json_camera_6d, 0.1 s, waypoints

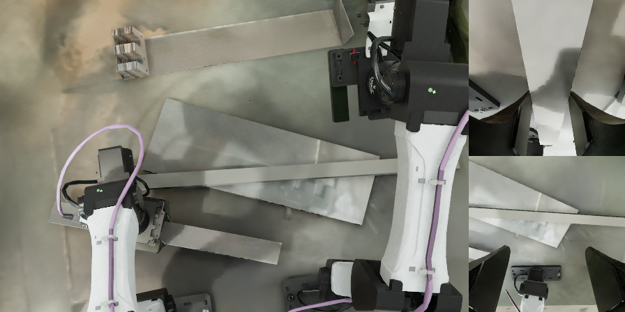R 205 -83 779, -6 -19 98, 99 -12 3, 87. L -141 145 973, 1 30 96, 18 -94 29, 42. Camera 1027, 0 -27 -96
{"right": {"position": [0.205, -0.083, 0.779], "rotation": [-0.110, -0.974, -0.198, 0.992, -0.119, 0.034], "gripper": 0.087}, "left": {"position": [-0.141, 0.145, 0.973], "rotation": [-0.984, -0.167, 0.064, 0.178, -0.941, 0.289], "gripper": 0.042}}

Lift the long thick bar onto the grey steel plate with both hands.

{"right": {"position": [0.205, -0.083, 0.779], "rotation": [-0.110, -0.974, -0.198, 0.992, -0.119, 0.034], "gripper": 0.087}, "left": {"position": [-0.149, 0.158, 0.990], "rotation": [-0.973, -0.214, 0.080, 0.227, -0.948, 0.222], "gripper": 0.000}}
